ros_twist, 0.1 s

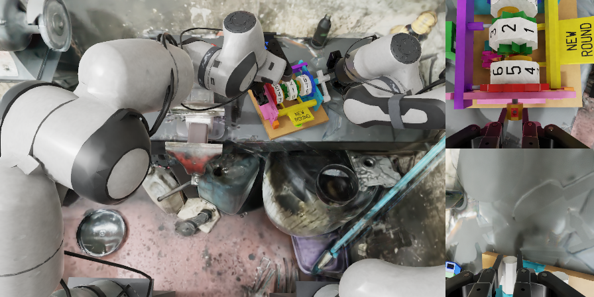R 684 -338 84, 42 14 -89, -84 -31 -45, 20. L 603 -113 84, 8 -23 -97, -94 -34 1, 21. Camera 72 -2 922, 39 0 -92, 2 -100 1

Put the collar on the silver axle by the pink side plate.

right_twist: {linear: {x: 0.001, y: -0.003, z: -0.001}, angular: {x: 0.00, y: 0.00, z: 0.00}}
right_gripper: {position: 0.000}
left_twist: {linear: {x: 0.004, y: -0.001, z: -0.001}, angular: {x: 0.05, y: -0.08, z: 0.01}}
left_gripper: {position: 0.000}
